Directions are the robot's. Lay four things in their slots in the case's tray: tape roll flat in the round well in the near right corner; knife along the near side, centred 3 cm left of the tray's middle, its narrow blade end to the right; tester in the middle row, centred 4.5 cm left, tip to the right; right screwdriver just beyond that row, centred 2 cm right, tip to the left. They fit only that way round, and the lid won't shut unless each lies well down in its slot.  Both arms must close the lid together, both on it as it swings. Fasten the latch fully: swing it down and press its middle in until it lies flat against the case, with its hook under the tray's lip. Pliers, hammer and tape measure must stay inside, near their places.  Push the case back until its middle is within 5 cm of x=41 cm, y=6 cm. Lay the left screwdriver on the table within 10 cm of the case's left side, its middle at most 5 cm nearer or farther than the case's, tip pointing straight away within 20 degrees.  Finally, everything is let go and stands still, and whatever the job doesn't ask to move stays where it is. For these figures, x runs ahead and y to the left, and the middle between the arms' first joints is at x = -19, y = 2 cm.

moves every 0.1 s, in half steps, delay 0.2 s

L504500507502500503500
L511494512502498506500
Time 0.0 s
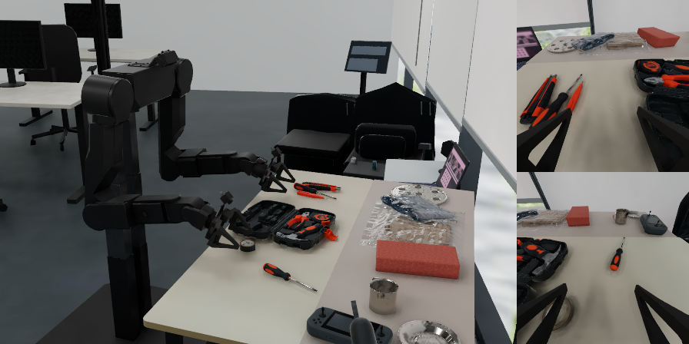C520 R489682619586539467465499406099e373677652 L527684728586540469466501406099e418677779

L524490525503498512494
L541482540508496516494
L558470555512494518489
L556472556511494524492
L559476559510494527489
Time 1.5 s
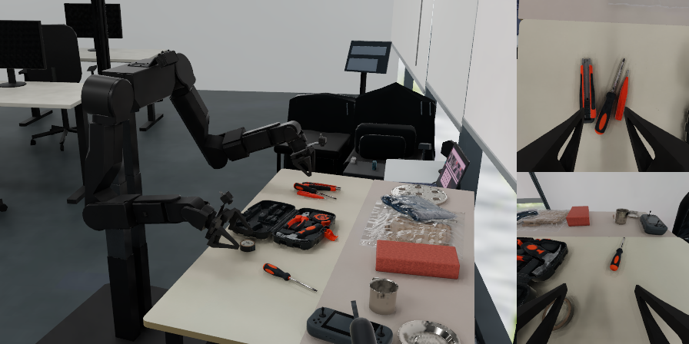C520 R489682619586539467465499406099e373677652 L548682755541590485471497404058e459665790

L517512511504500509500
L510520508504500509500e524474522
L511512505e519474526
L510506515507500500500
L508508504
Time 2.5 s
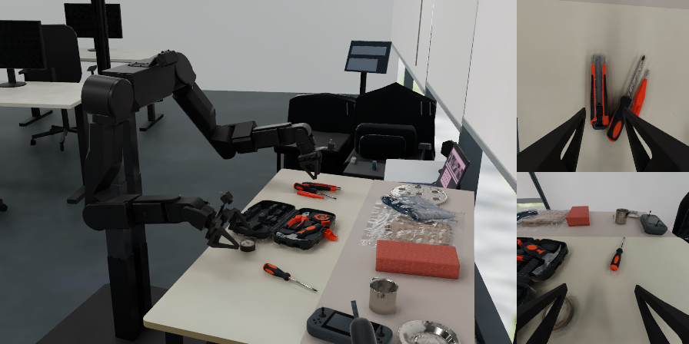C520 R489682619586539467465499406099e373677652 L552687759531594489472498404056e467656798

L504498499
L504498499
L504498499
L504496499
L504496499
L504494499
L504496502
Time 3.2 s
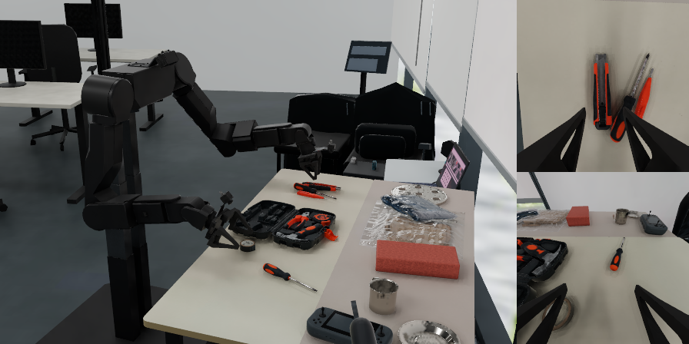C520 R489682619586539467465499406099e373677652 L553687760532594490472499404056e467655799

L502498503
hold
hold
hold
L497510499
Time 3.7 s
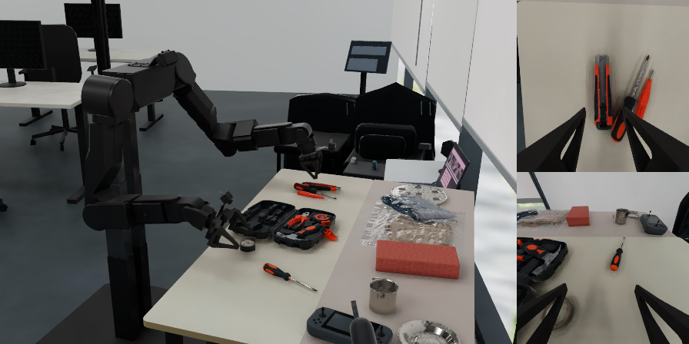C520 R489682619586539467465499406099e373677652 L553687760532594490472499404056e468654800

L497522502
L492536503
L491540501e497496509
L487542502501498504500e496494512
L485532510505500504500
L488526511
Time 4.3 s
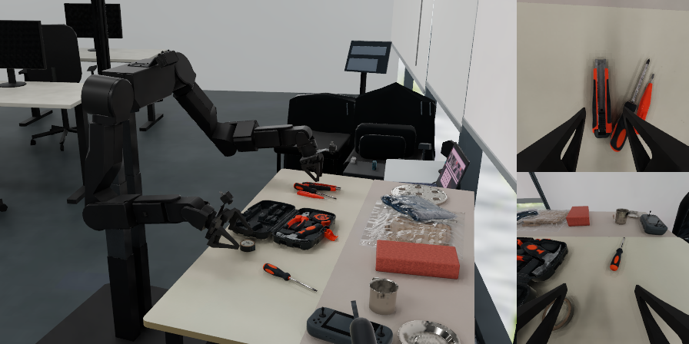C520 R489682619586539467465499406099e373677652 L555690759534593489472499404056e468654800

L489528505
L488532503
L487532502e498496508
L487526502e499494510
L488522508505500504500
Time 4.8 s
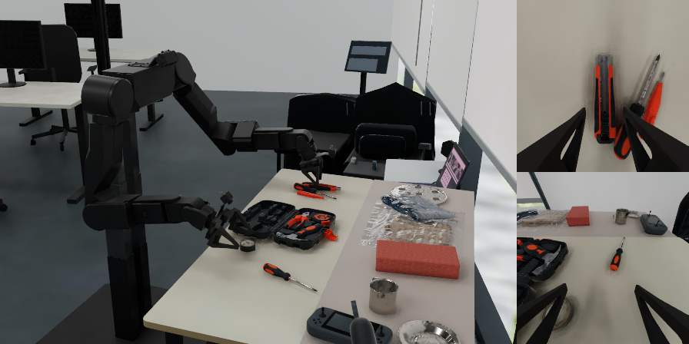C520 R489682619586539467465499406099e373677652 L555693760534593489473499404056e468653801

L494518509
L492518503
L491514501
L490512499
L492510498
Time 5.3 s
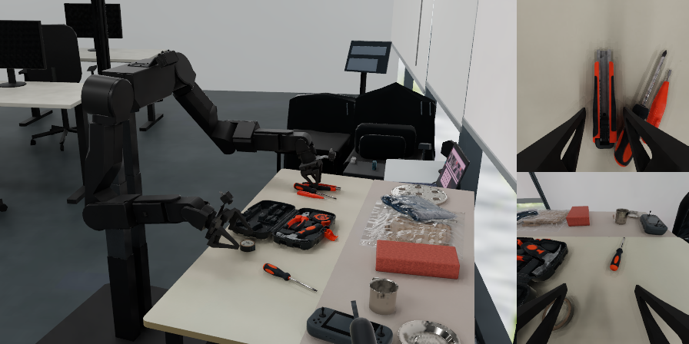C520 R489682619586539467465499406099e373677652 L554696761533594490473499404056e468653802

L492510498
L492510498
L491510501
L493508500
L497504499
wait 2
L500498500500500500465
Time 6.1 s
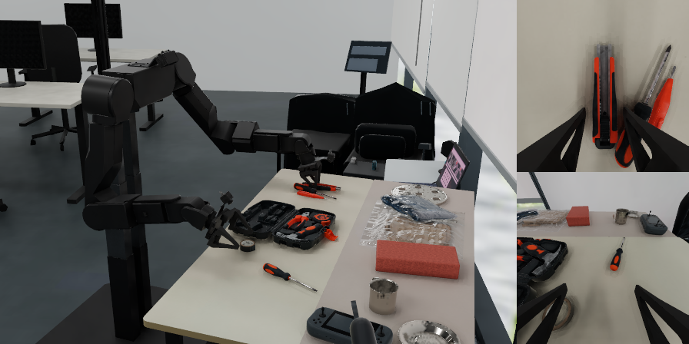C520 R489682619586539467465499406099e373677652 L553697761532594490473499404056e468653802

L500498500500500500465
L500498500500500500479
L500498500500500500487
L500490500500500500487
L500482500500500500487
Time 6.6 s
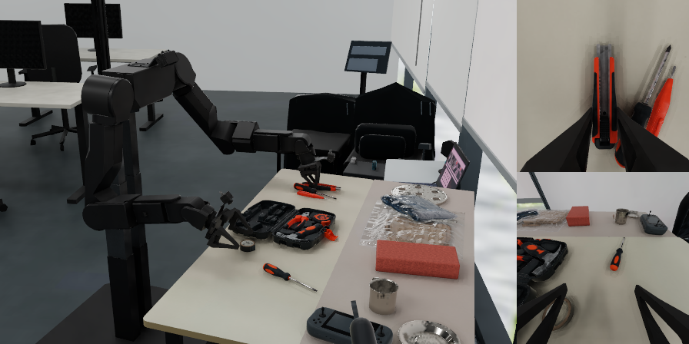C520 R489682619586539467465499406099e373677652 L553697761532594490473499404035e468653802

L502462499
L505440497e514474522
L504428492498506494490e517466529
L503420491502514492490
L491434468497522495490
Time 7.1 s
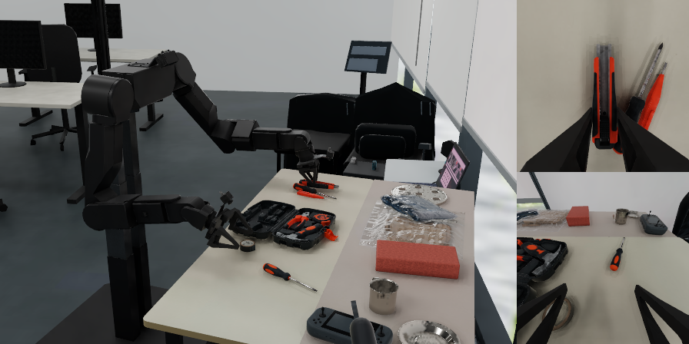C520 R489682619586539467465499406099e373677652 L551693761529595491473499404035e468651804

L479454454497530495490
L471472449499534496490e511470524
L464482449499538498490e512466528
L463484455502540496490
L469478446498538494490
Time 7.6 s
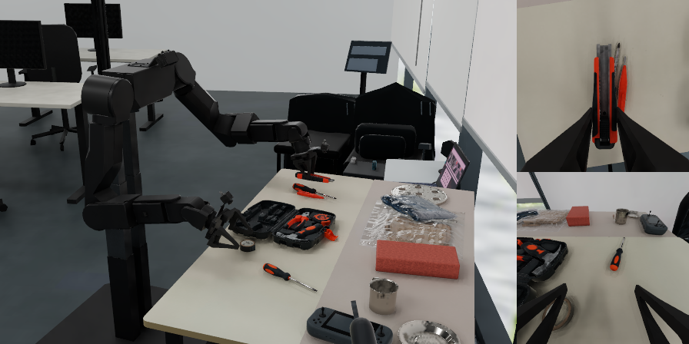C520 R489682619586539467465499406099e373677652 L545685752527595483452498412035e470646809

L464480442498540497490
L463482445499538498490e522468512
R499500503502498503500 L468480449498538497490e528462510
R502498506502494506500 L469478453501540494490
R502494513503488512500 L466482448498538497490
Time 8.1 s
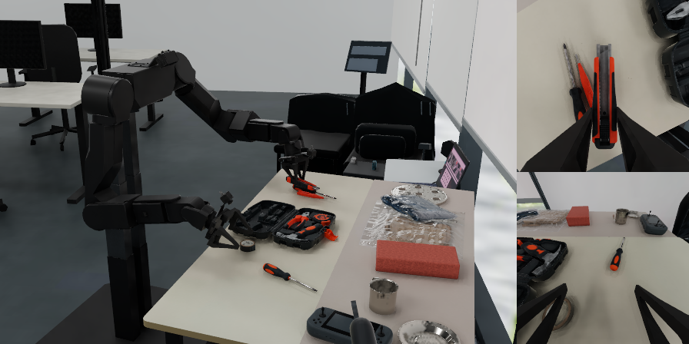C520 R489682619586540467465499406099e373677651 L534684739520595474424498434035e472642811

R503488515505482518500 L460484443496540498490
R508474516503478519491 L464482442498538497490e531474489
R509472518503476522491 L462482436496538498490e538472485
R509474521501474523490 L461482442498542497490
R506476520499474524495 L465484447499538498490
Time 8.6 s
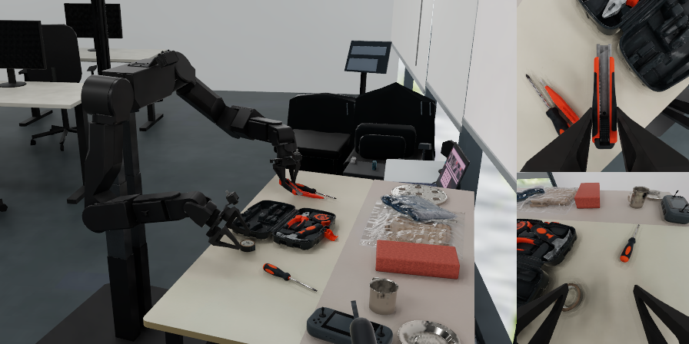C520 R488684624580557482478501403092e375676645 L524683727511594469407499464035e477638809

R506476520499474524493 L462486443497538499490
R509478521498474526495 L460484433494540499490e538484463
R509480521496474527492 L462488439497538499490e541478463
R509484521496474527495 L466488446501538497490
R505488518494476528493 L463486441497538499490
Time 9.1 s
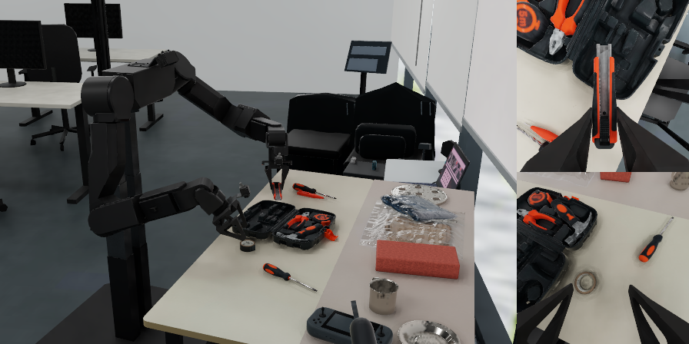C520 R489681631565576501501501400079e384673634 L513682715500594467400499499035e484635803

R504496517494476530495e548464432 L462490439498538501490
R504498517494476528493e547458426 L469492446498534501490e537480451
R501502504489480527495 L476492453497528499490e536474457
R502506503493488519500 L488492472501518497490
R498514501493488514500 L492502477500512500490
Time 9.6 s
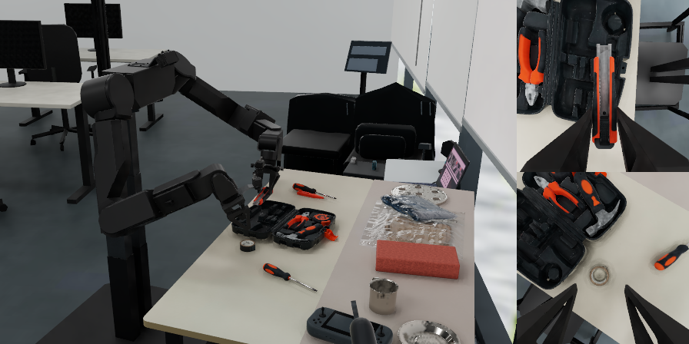C520 R489678637544589511523501403068e395667620 L502681702488594468405499532035e492633793

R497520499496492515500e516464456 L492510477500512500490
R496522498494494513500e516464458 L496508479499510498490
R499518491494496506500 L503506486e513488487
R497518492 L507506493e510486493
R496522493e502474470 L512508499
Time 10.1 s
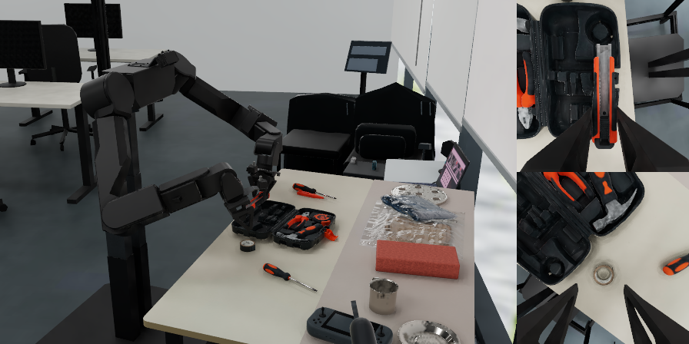C520 R490680639534593511530500405066e401658609 L498684697484594469410499543035e494633787

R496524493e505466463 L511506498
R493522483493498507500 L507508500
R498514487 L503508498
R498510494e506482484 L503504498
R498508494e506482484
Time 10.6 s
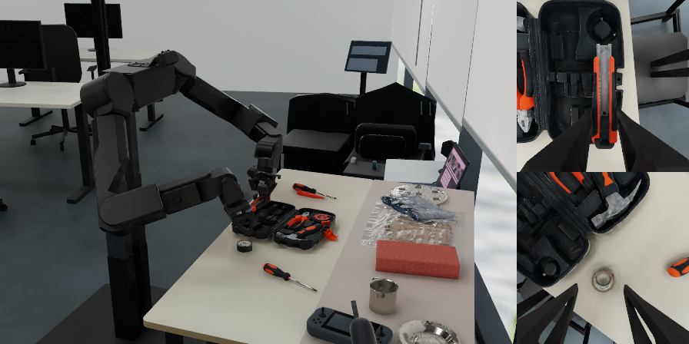C520 R489684639533594511531500405066e401654604 L499686697486594469410500543035e495632787

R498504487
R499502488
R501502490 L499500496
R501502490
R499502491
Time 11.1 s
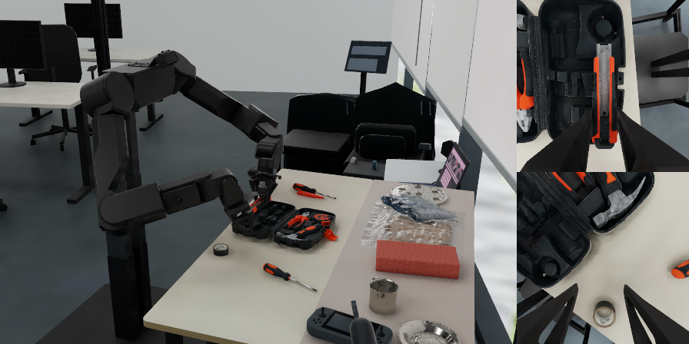C520 R489685640533594512531501405066e401653603 L499687697486594469410500543035e495632787

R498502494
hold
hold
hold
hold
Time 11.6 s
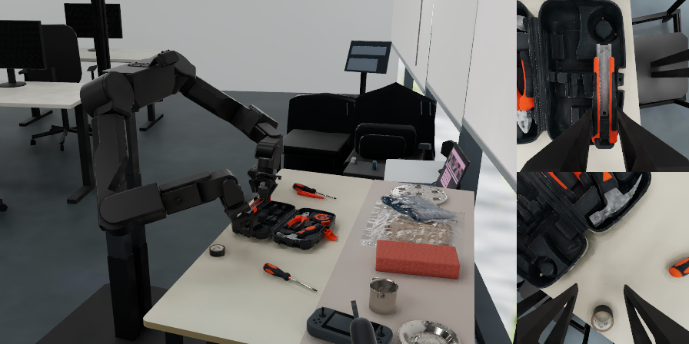C520 R489685639532594511531500405066e401652602 L499687697485594469410500543035e495632786

R491496497
R478494493
R455484487e463468462
R435476485e446456452
R446482490496494498500
R449484503 L499504503
R450484507503496498500 L496506505
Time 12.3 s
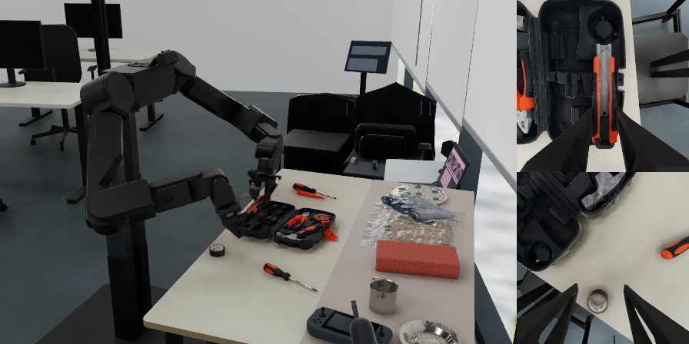C520 R481683632531595509529499404066e395645595 L499687697485594469410500543035e495632786

R443482497e454454463 L496506508
R465484494e475452466 L496506508
R468494499497494499500 L496510508
R480496506502496496500 L496514505
R474500512503496498500 L496516508
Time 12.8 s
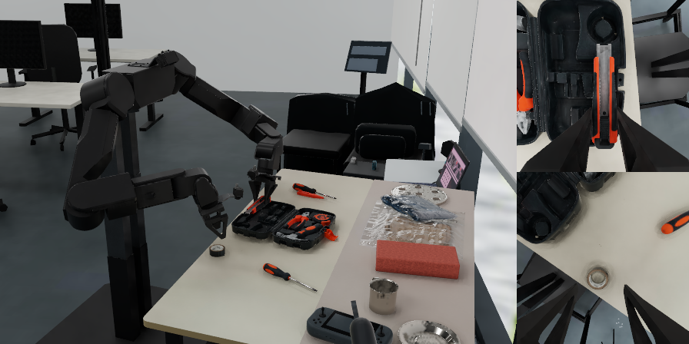C520 R470682629531595508529499404066e385637589 L499687697486594469410501543035e495632786

R476510507e485482488 L498518508
R488510511e496484491 L499516506
R491512511 L496516505
R501504509 L495514503
R500504507 L496516501
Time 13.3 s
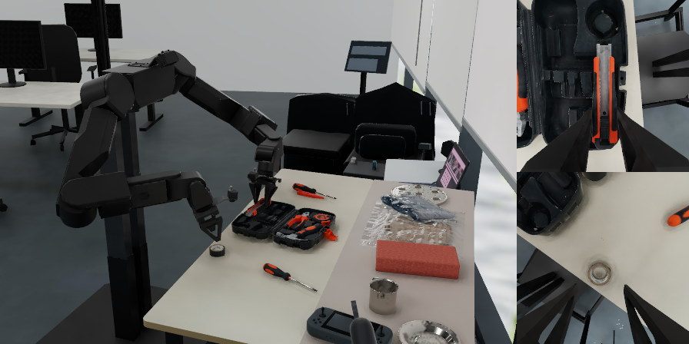C520 R467684630531595510530500405066e383634587 L500690697486594469410501543035e494633786

R500508507 L500518500
R498508508 L498516501
R499508506 L497510502
R499504506e503496498 L495506503
R500504507e503496498 L494504502
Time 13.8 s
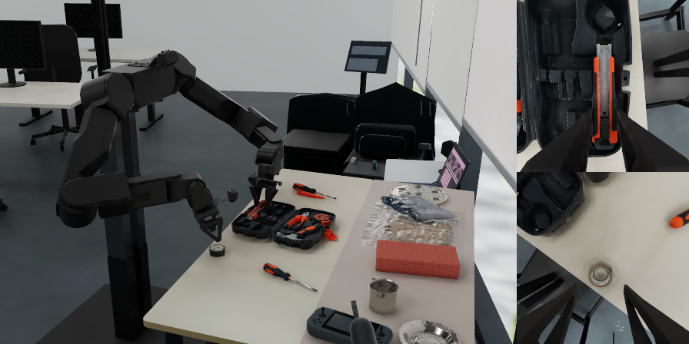C520 R467685630531594510530500405066e383634587 L500692697486594469410501543035e494634786

L495504503
L495504503
L497502502
hold
hold
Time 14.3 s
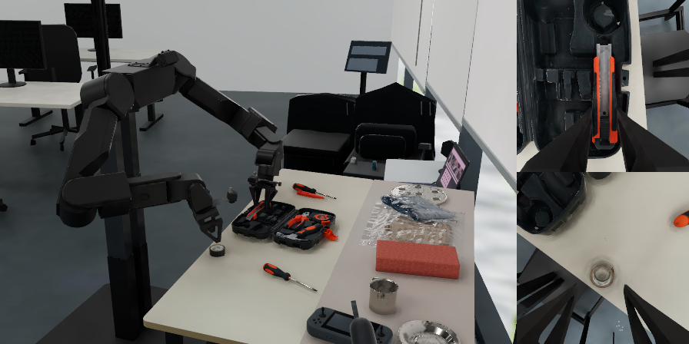C520 R467686631531594510531500405066e384634587 L499693697486594469410500543035e494634786

R501508502 L498500501501500502514
R503518501
R502534499
R498548501 L500500500500500500492
R497548502 L502494499500500500492
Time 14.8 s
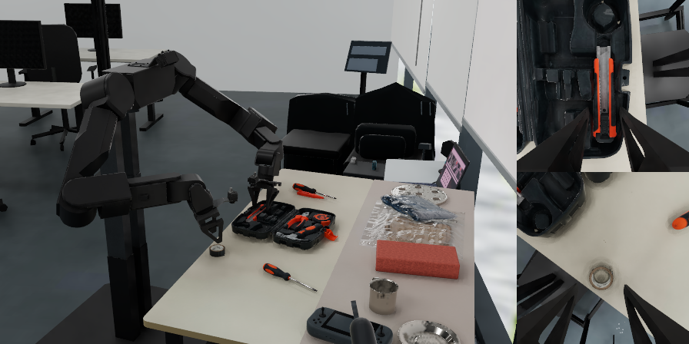C520 R468687630533594511531500405066e384634587 L499693697486594469410500543046e494634786

R492548510 L502488499500500500495
R493538512 L503468498
R493528512 L506450498
R495518511 L515434497497498495500
R494514513 L525428505497494495500
